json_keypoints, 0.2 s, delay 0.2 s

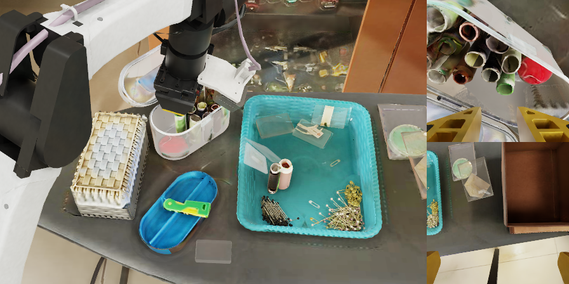R 275 -352 304, 47 1 -88, -1 -100 -1, 94. L 423 157 97, 12 17 -98, -99 7 -11, 27. Camera -124 -1 709, 60 12 -79, 18 -98 0
{"right": {"points": [217.6, -352.4, 410.1, 275.0, -294.8, 305.1, 274.1, -408.7, 303.8]}, "left": {"points": [409.4, 137.4, 214.7, 400.2, 158.8, 94.7, 446.7, 155.6, 99.7]}}

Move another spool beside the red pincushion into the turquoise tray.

{"right": {"points": [217.6, -352.4, 410.2, 275.2, -294.8, 305.3, 274.2, -408.8, 304.0]}, "left": {"points": [406.7, 138.1, 195.8, 395.3, 160.4, 76.1, 441.9, 157.2, 80.3]}}
